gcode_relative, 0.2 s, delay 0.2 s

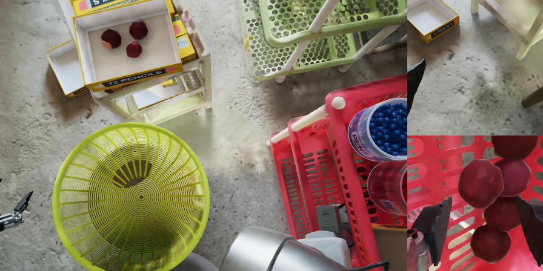R 299 -621 311, 6 -65 -76, 14 -75 65, 50. L 409 307 407, 76 -27 -59, -30 -95 5, 92. Camera 441 -205 1160, 14 3 -99, 1 -100 -3

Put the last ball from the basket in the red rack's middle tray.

T1 G91 G1 X-12.4 Y22.6 Z28.3 A0.9 B-3.9 C-5.4 S50.4
